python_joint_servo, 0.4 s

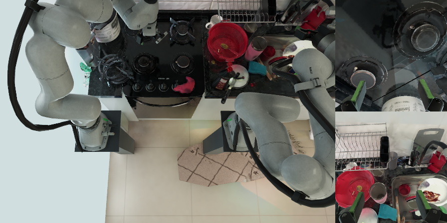R joints -7 -70 -42 -173 -11 158 -32, 352 -612 439, 84 0 -55, 0 -100 -1, 90. L joints -4 25 -28 -119 31 138 75, 506 127 133, 8 13 -99, -80 60 2, 91. Camera -249 9 1227, 27 -1 -96, 0 -100 1
right.servo_j([-0.121, -1.217, -0.729, -3.013, -0.192, 2.762, -0.551])
right.gripper.move(0.090)
left.servo_j([-0.079, 0.438, -0.487, -2.084, 0.541, 2.403, 1.317])
left.gripper.move(0.091)

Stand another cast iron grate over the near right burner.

left.servo_j([0.194, 0.024, -0.562, -2.510, 0.106, 2.538, 1.734])
